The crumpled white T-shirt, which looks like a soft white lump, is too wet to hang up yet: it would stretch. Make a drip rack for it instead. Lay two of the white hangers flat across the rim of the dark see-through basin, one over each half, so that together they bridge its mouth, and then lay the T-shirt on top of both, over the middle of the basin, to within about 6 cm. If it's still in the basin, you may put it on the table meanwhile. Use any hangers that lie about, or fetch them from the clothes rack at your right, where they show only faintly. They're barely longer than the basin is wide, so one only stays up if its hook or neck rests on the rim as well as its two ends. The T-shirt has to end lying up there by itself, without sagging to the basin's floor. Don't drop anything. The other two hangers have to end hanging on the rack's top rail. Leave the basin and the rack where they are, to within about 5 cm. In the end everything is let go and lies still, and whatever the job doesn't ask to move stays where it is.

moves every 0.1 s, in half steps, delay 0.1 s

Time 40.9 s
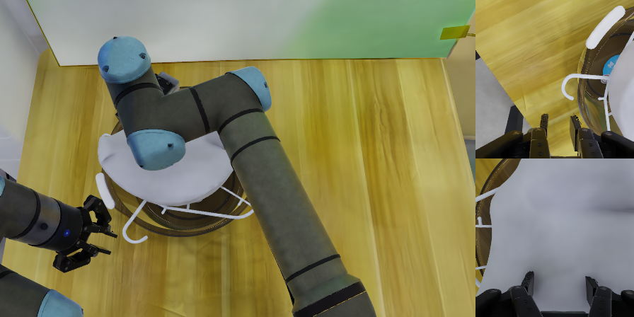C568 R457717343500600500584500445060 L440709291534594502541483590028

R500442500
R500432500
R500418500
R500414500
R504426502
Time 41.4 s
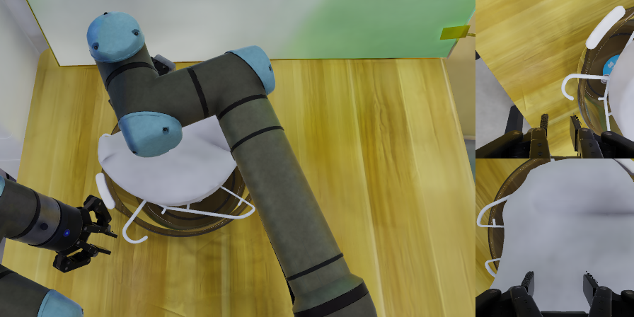C568 R457700343500600500584500445060 L440709291534594502541483590028

R508446504
R528470513
R546482523
R580496537
R601496545
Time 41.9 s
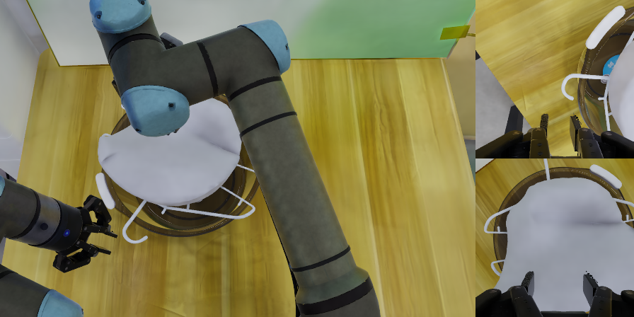C568 R463691345500600500584500445060 L440709291534594502541483590028

R625498550
R629496549
R634496548
R635494549
R621496545
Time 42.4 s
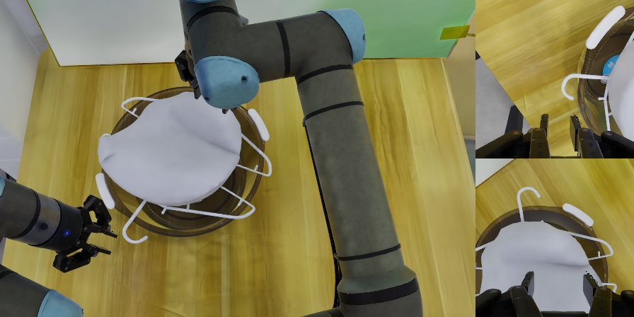C568 R495690357500600500584500445060 L440709291534594502541483590028

R608496540
R578500528
R557504521
R526506510
R512506506
